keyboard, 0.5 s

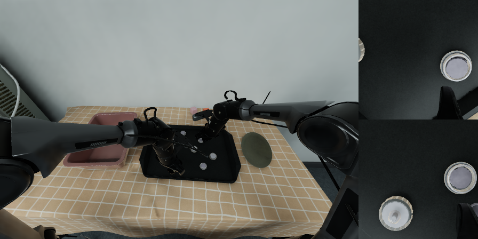R 128 488 390, -11 97 22, 90 1 44, 19. L -31 476 246, 10 99 9, 71 0 -70, 42. Camera 534, 0 68 73, 100 0 0

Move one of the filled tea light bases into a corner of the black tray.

R> x6 L> a1 w1
